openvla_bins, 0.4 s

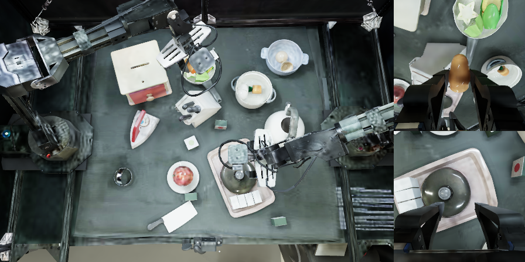R 149 93 844, -34 23 91, -1 -97 24, 47. L -15 -185 815, 21 36 91, 77 -63 7, 25. Camera 925, -1 -24 -97

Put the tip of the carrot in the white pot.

128 128 128 128 128 128 190 165 135 126 122 128 103 74
